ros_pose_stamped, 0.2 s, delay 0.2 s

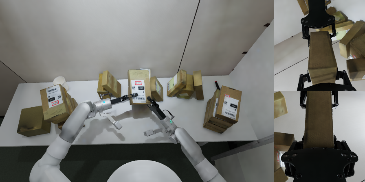R 499 -23 240, 66 64 39, -25 -31 92, 48. L 509 57 268, 40 -90 -19, 25 30 -92, 48. Camera 105 -3 1030, 50 5 -87, 2 -100 -4
right_pose: {position: {x: 0.4995, y: -0.0226, z: 0.2396}, orientation: {x: 0.227, y: 0.503, z: 0.776, w: 0.306}}
right_gripper: {position: 0.0477}
left_pose: {position: {x: 0.5095, y: 0.0567, z: 0.2682}, orientation: {x: -0.025, y: 0.770, z: -0.590, w: 0.242}}
left_gripper: {position: 0.0476}

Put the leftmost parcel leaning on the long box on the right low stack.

right_pose: {position: {x: 0.4984, y: -0.0215, z: 0.2385}, orientation: {x: 0.227, y: 0.503, z: 0.776, w: 0.307}}
right_gripper: {position: 0.0026}
left_pose: {position: {x: 0.5095, y: 0.0568, z: 0.2678}, orientation: {x: -0.025, y: 0.770, z: -0.590, w: 0.242}}
left_gripper: {position: 0.0099}
